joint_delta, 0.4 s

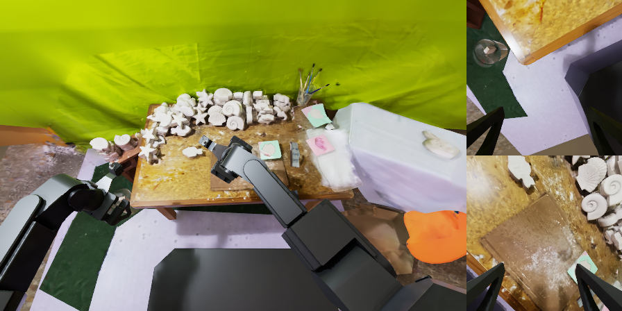R joints -16 -4 36 -74 17 17 57, 543 42 145, 51 15 -85, 76 -54 36, 82. L joints -9 -35 0 89 32 -27 -74, 389 371 136, 8 -8 -99, -43 -90 4, 92. Torso joints 180. Base. Camera 218 24 727, 50 1 -87, 0 -100 -1

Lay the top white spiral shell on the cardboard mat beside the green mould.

R500500500500500500500499 L500500500500500500500499 B520500500
